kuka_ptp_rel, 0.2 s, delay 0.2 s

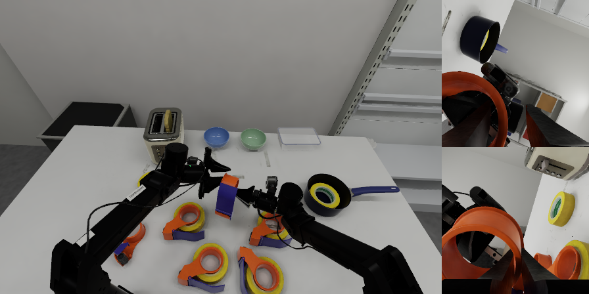R joints 29 92 48 39 -44 71, 327 0 182, 34 94 -1, 28 -11 -95, 6. L joints -22 87 75 -9 51 -91, 348 25 250, 24 -94 -25, 41 -14 90, 32. Camera -65 38 802, 70 2 -72, 4 -100 2

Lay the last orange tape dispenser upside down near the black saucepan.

R: PTP_REL {A1 -3.51, A2 -5.85, A3 -0.20, A4 -13.00, A5 -1.75, A6 -4.75}
R: GRIP(0.0)
L: PTP_REL {A1 3.55, A2 -1.08, A3 1.35, A4 -10.84, A5 0.15, A6 6.53}
L: GRIP(32.4)
